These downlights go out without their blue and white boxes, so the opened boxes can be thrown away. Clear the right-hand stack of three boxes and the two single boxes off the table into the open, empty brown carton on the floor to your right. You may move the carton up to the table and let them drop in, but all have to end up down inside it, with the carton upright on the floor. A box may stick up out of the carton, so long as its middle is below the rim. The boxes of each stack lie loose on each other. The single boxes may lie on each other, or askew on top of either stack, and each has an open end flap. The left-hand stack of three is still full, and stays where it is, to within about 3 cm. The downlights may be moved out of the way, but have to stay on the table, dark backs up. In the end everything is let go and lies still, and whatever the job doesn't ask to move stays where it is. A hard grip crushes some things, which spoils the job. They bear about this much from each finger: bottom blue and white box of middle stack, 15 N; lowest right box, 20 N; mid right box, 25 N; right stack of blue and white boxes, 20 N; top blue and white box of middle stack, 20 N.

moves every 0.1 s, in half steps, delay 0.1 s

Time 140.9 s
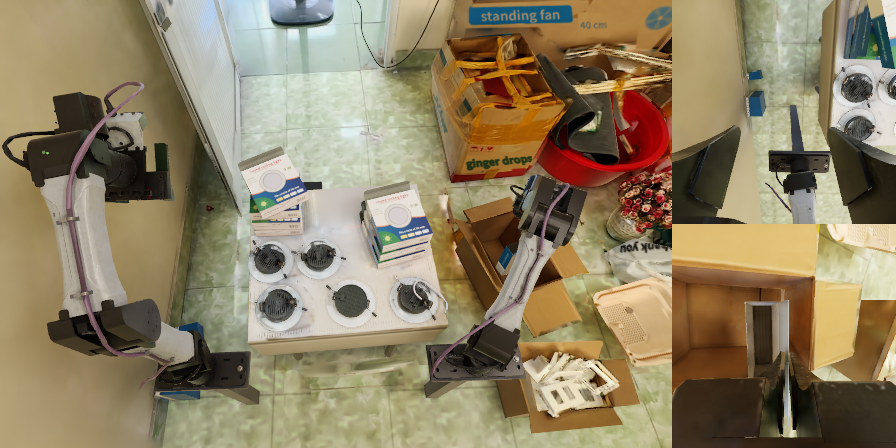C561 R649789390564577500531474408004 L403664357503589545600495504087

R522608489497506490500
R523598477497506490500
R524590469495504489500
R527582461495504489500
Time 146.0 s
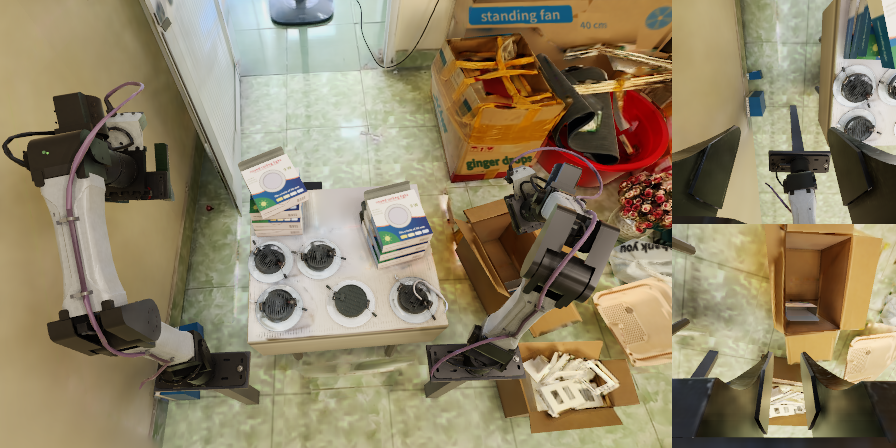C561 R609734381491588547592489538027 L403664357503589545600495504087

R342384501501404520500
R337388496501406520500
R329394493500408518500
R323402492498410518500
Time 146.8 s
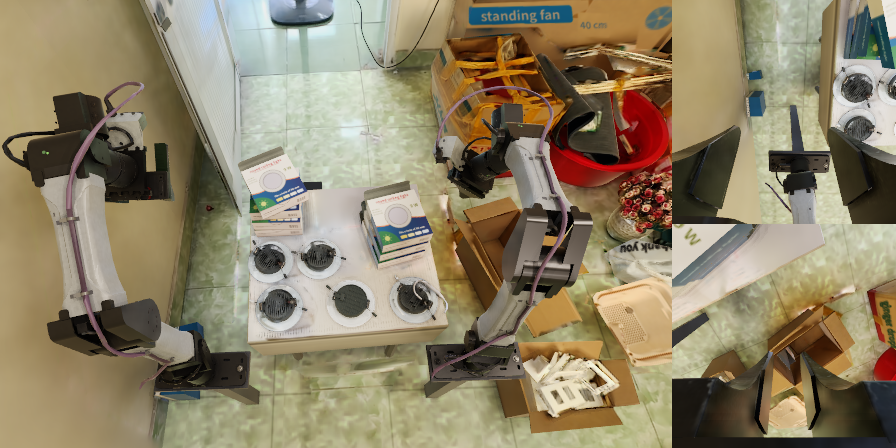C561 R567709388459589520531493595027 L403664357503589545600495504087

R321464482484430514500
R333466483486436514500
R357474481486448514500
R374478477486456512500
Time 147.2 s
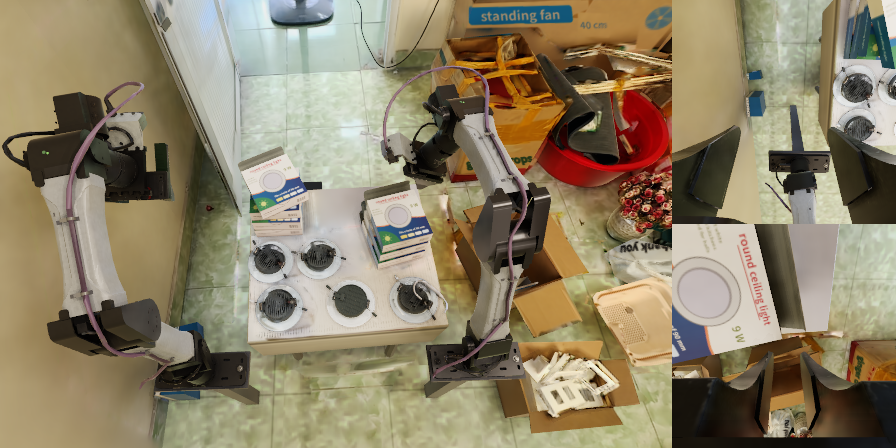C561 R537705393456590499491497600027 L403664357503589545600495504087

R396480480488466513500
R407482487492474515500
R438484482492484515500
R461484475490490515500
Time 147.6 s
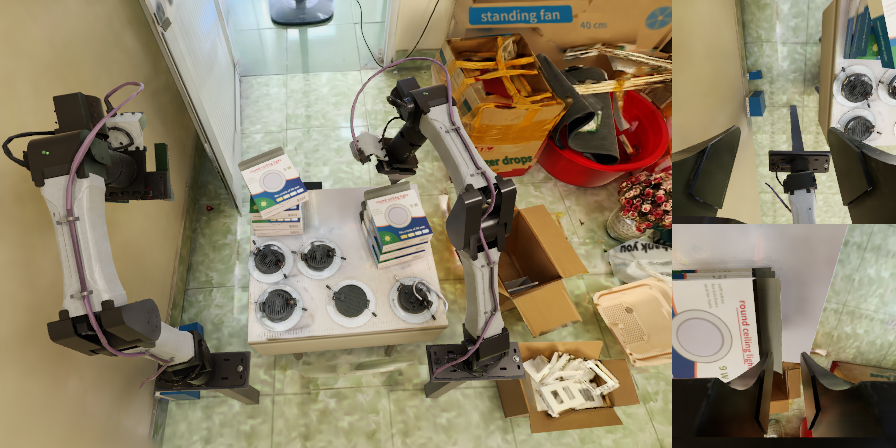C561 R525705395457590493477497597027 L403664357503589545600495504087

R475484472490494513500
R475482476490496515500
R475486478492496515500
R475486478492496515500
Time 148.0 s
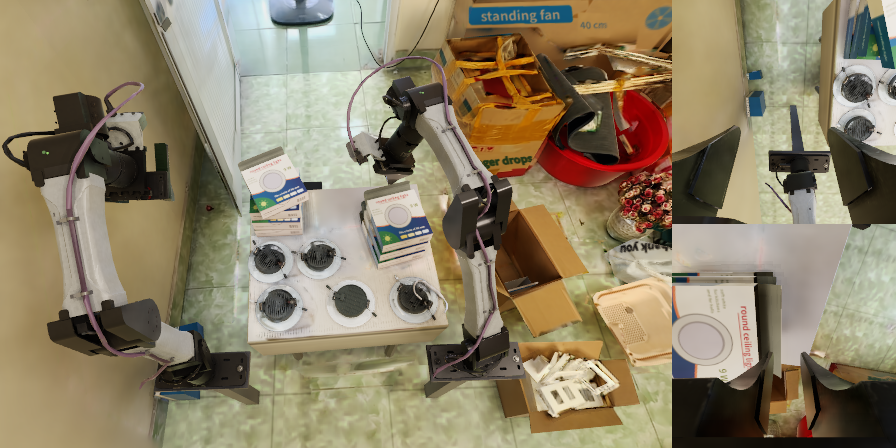C561 R524704394457590491475498597027 L403664357503589545600495504087

R477488479492496513500
R480490483494498511500
R485490488497498508500
R491492493
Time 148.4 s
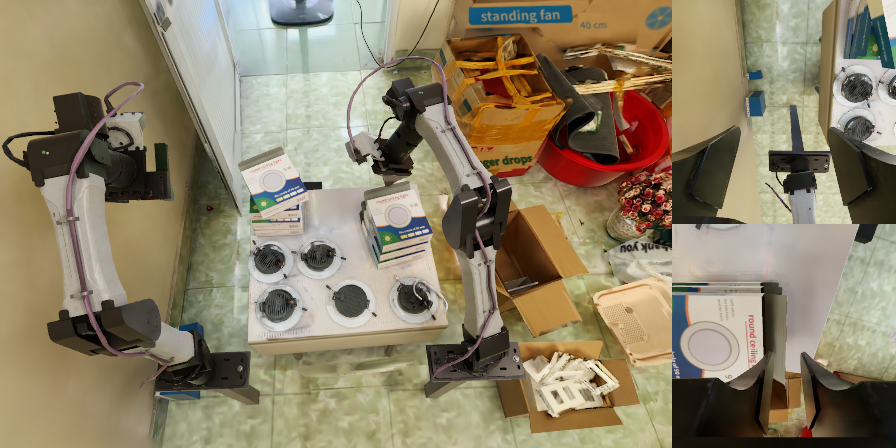C561 R522704392453587488474500597027 L403664357503589545600495504087

R497494496
R500496498
R502496500
R502496500
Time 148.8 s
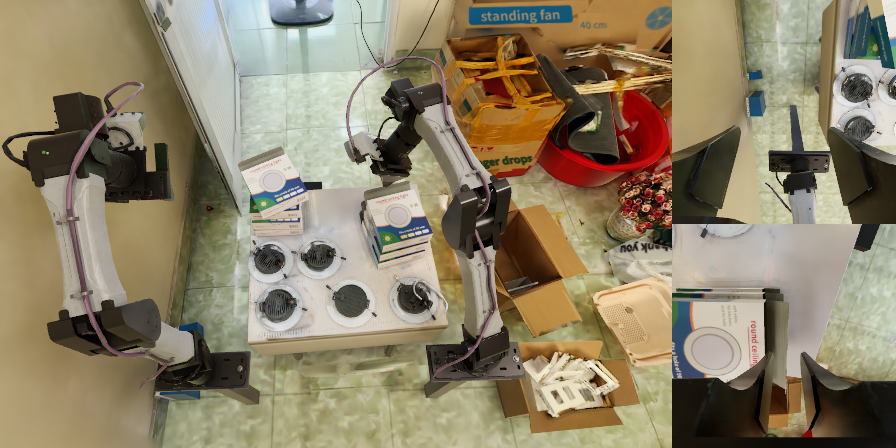C561 R521704392452587487474500597027 L403664357503589545600495504087

R502496500
R502496500
R502496500
R502496500
R502496500
R502496500
R502496500
R506506503498502500500
R507516505496502497500
R509530505492502497500
R509544505489502494500
R509558505485502494500
R509572505481502493500
R509578505479502491500
R510576503479502493500
R510558501485502494500
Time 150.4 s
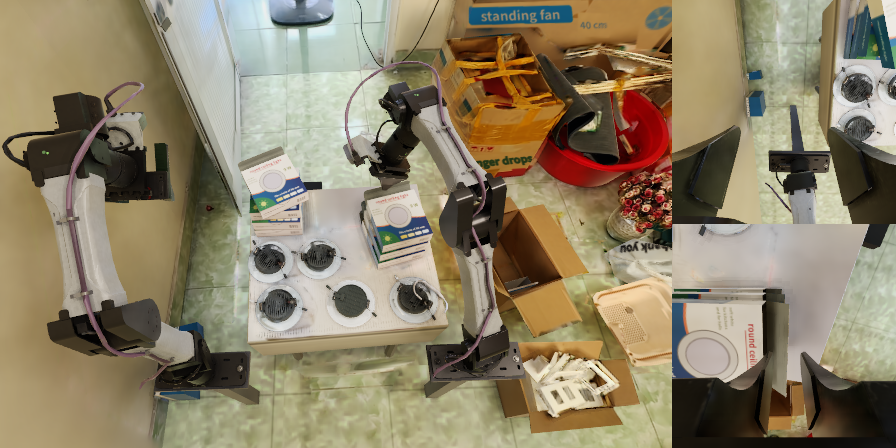C561 R521709392454587483474505596027 L403664357503589545600495504087

R510544501489502494500
R510536501490502497500
R510534503490502497500
R510534503490502497500
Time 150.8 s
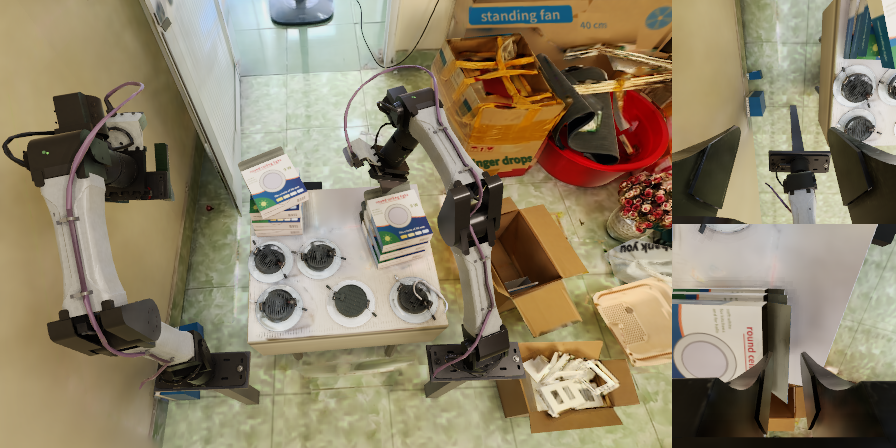C561 R521711392454587481474507596027 L403664357503589545600495504087

R508534503490502497500
R506530503492502497500
R506522503494502497500
R506508503
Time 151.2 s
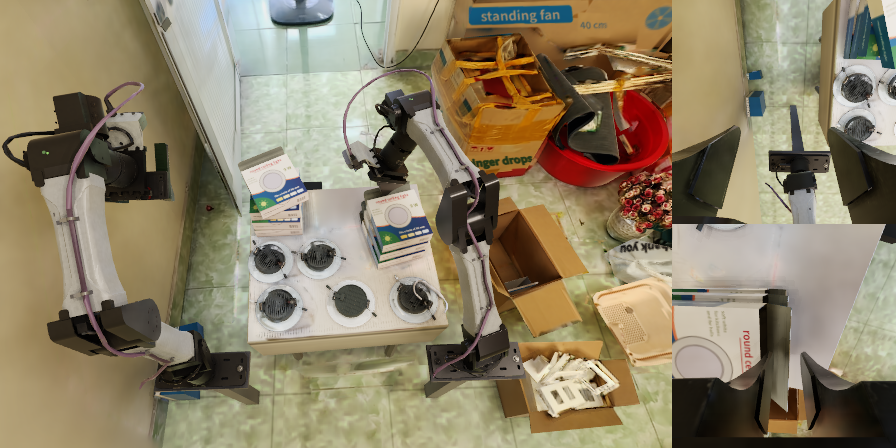C561 R521714392455587479474510596027 L403664357503589545600495504087

R504502503
R504500501
hold
hold
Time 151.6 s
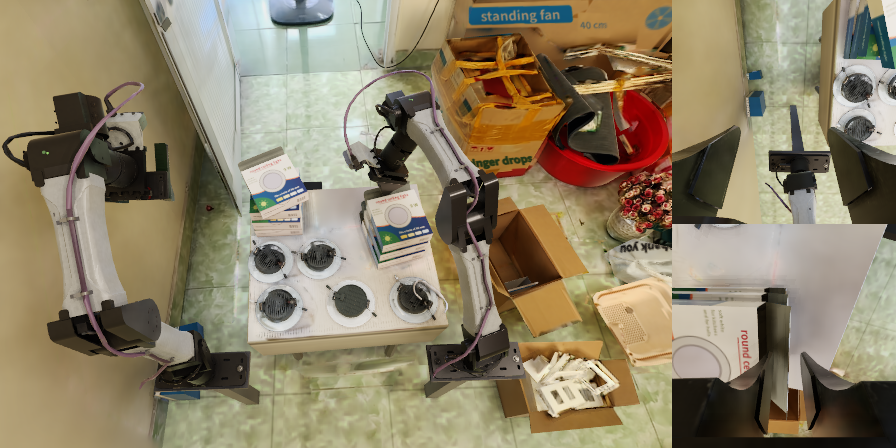C561 R521715392455587478474511596027 L403664357503589545600495504087

hold
R502500500500500500479
R502500500500500500479
R500500500500500500489
hold
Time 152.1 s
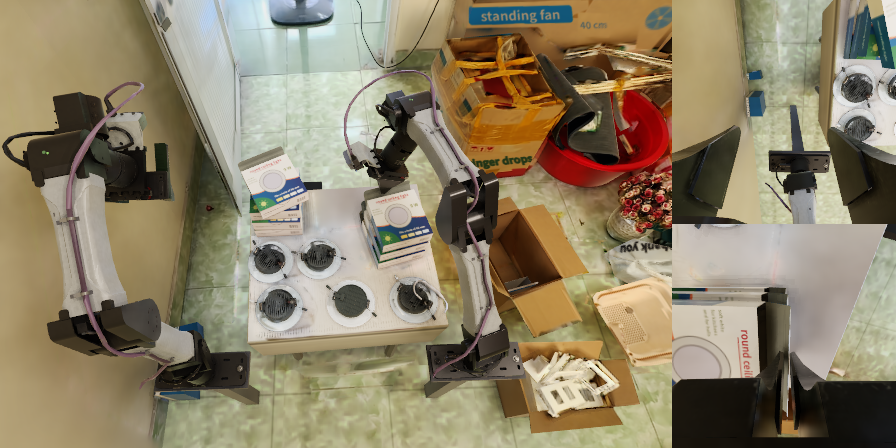C561 R521715392455587478474511596006 L403664357503589545600495504087

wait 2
R503488496504500503506
R503476494510500503500
R504452486517500508500
R507430481523500511500
R508400473534500515500
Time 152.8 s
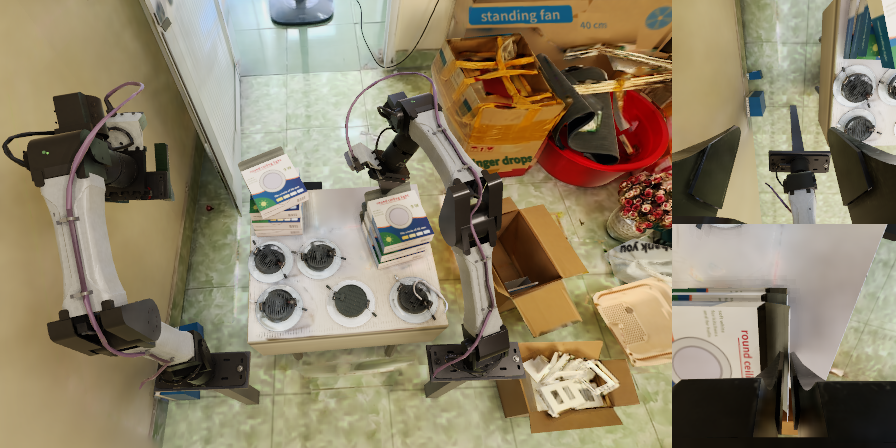C561 R522714390454587479475510596006 L403664357503589545600495504087

R503372478547498523500
R503344464559498528500
R504332454566496533500
R511340431564496533500
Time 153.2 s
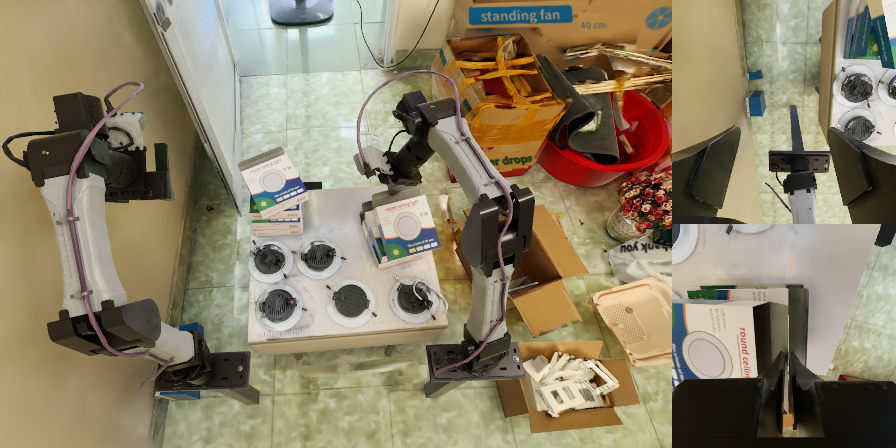C561 R527698379449586494475492597004 L403664357503589545600495504087

R515350419560494532500
R519364420551494527500
R520374426543492524500
R519392436534492519500
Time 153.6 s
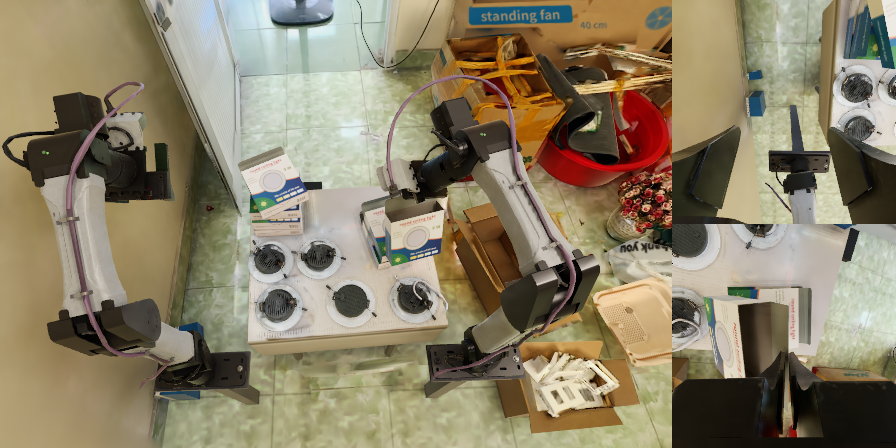C561 R532680366441580511477470593004 L403664357503589545600495504087

R521410434524492515500
R518426440518492513500
R515428448518494513500
R503436464519492511500
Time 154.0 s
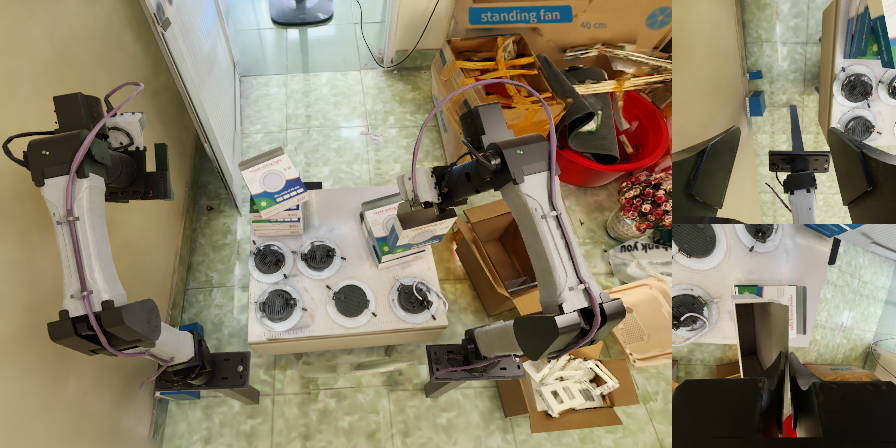C561 R537671356438577516478463590004 L403664357503589545600495504087

R495446475519492511500
R492456487517494510500
R491460493517494510500
R491458495517494508500
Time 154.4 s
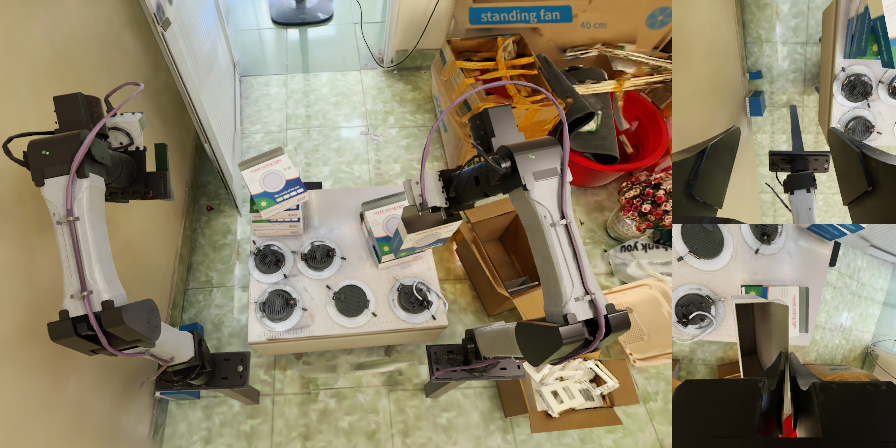C561 R538669354437576516477463590004 L403664357503589545600495504087

R491458495517494508500
R491462495517496508500
R493474495511498506500
R494488499508498503500
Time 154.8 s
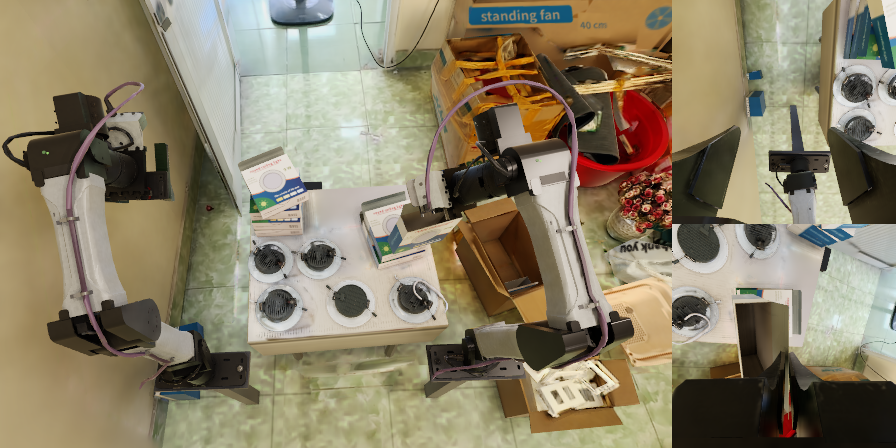C561 R537665353435573519477457587004 L403664357503589545600495504087

R497498506
R499502508
R499502508
R499502508
R499502508
R499502508
R499502508
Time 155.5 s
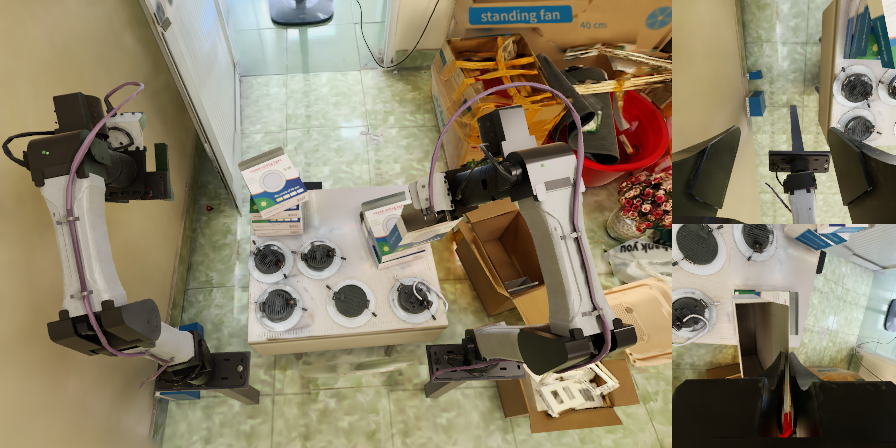C561 R537664352434572520477455586004 L403664357503589545600495504087

R499504506
R499504504
R499504504
R502504502
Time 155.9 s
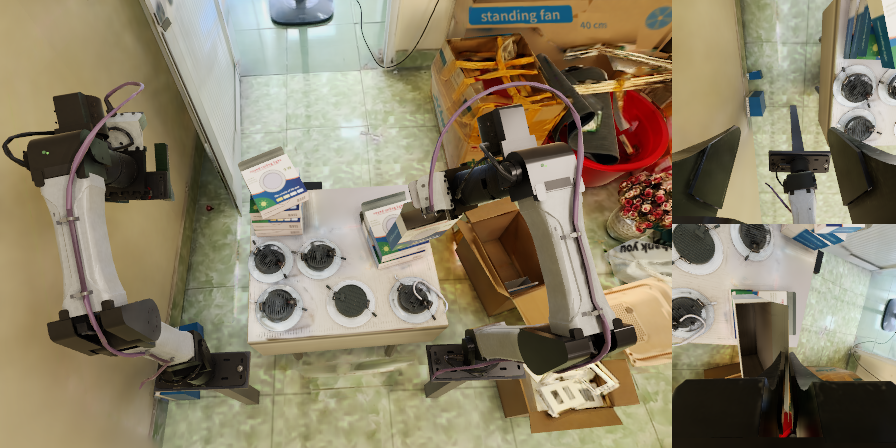C561 R537663353434572521477454586004 L403664357503589545600495504087

R500504500
R502502500
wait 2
R515502508498518500500
R530500518496538499500
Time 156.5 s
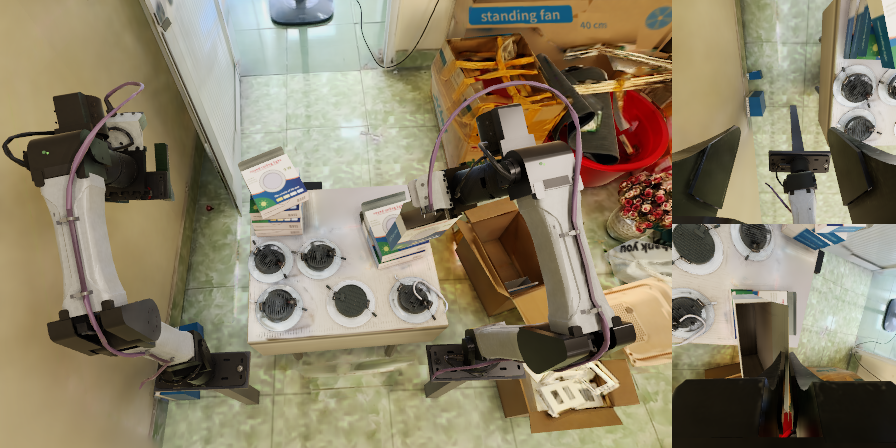C561 R537664354434572521478455586004 L403664357503589545600495504087

R547502523496554499500
R562500522498566498500
R576498522498578498500
R583496525500588498500
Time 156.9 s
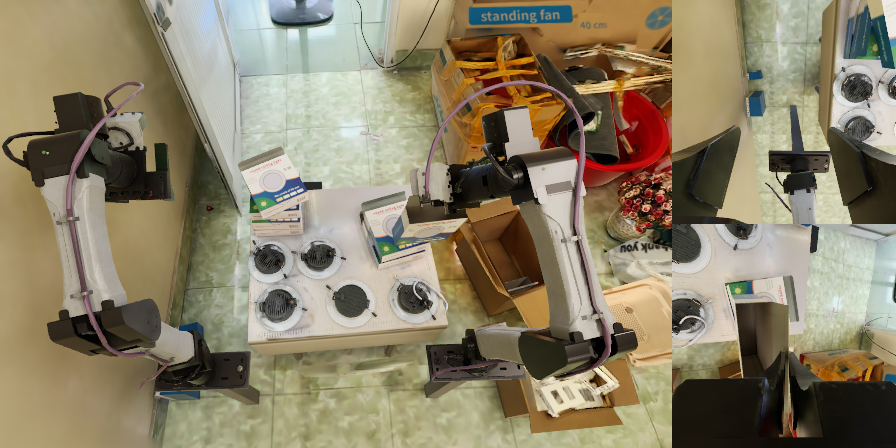C561 R543665356441573534499457590004 L403664357503589545600495504087

R593498531500596498500
R599502531500600500500
R602502534502602500500
R605502532502602500500
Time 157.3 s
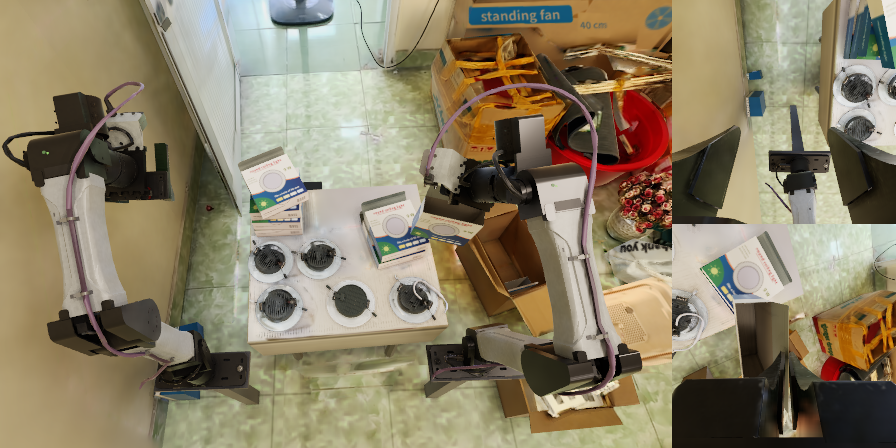C561 R553666359457575551532460586004 L403664357503589545600495504087

R605502530504602501500
R605502528506602501500
R607508529506604501500
R607510529508604501500
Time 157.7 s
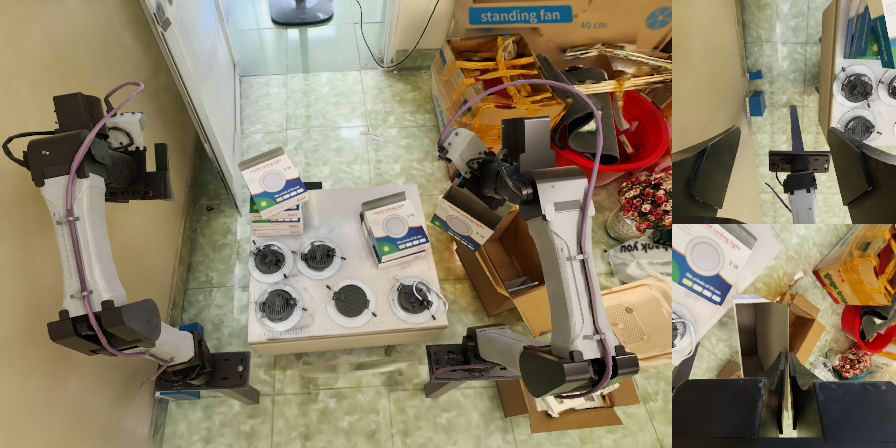C561 R565668363482576562565462565004 L403664357503589545600495504087

R609516533508604501500
R609522533506602501500
R611528533508602501500
R611530531508602499500
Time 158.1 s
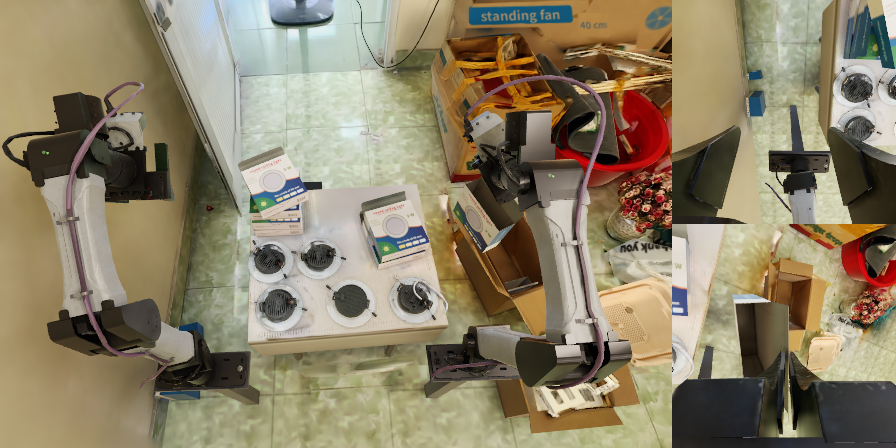C561 R579672367509577563588464531004 L403664357503589545600495504087

R613536529510602499500
R613538531512600500500
R617546532514600498500
R619554532514600498500
